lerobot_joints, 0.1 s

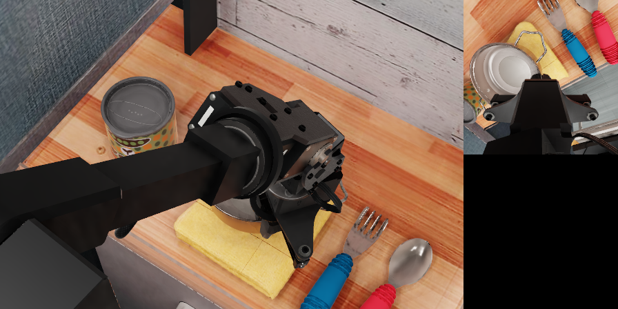R joints -3 -4 40 12 43 24, 261 12 71, 8 14 -99, -57 -81 -16, 6. Camera 7 -128 614, 44 32 -84, 59 -81 0
{"j1.pos": -3.0, "j2.pos": -3.6, "j3.pos": 40.0, "j4.pos": 12.3, "j5.pos": 43.4, "j6.pos": 23.5, "grip.pos": 11}

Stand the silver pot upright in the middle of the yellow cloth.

{"j1.pos": -4.0, "j2.pos": -0.8, "j3.pos": 43.3, "j4.pos": 14.1, "j5.pos": 37.6, "j6.pos": 20.8, "grip.pos": 0}
